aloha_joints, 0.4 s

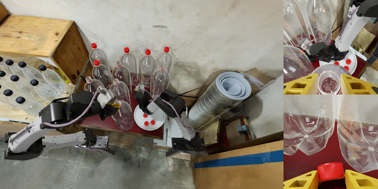R joints 51 130 57 49 37 14, 397 21 23, 92 19 -33, 20 -98 1, 30. L joints -65 44 71 -58 -8 -5, 120 115 348, 49 -70 -51, -82 -58 0, 25. Camera -145 -4 913, 49 0 -87, 2 -100 1
[-1.126, 0.774, 1.236, -1.007, -0.138, -0.085, 0.27, 0.890, 2.271, 0.996, 0.849, 0.644, 0.248, 0.32]

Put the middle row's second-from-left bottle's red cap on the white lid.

[-1.126, 0.774, 1.236, -1.007, -0.138, -0.085, 0.20, 0.892, 2.219, 0.910, 0.889, 0.574, 0.216, 0.25]
